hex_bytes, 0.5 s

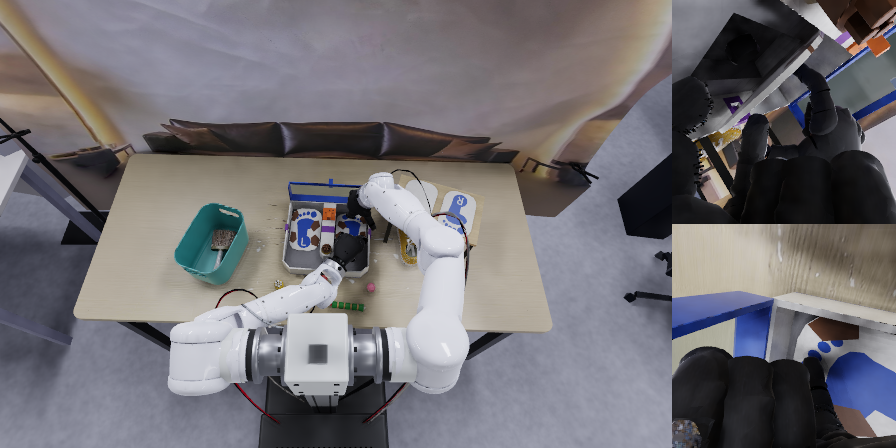R 128 1219 729, 46 88 -11, 61 -40 -69, 90, tips -80 -80 194, -61 -198 207, -42 -128 96, -29 -131 86, -8 -124 84. L 72 1210 597, 31 86 40, 29 -49 82, 34, tips -20 131 201, -12 169 187, -28 134 93, -16 135 89, 2 128 78. Camera 1279, 1 87 49, 100 -1 0

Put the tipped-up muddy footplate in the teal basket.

80080080080080080000780080080080080080080080080080080080080080080084285D8788008008009F7800800800800800800800800800800800800800800800
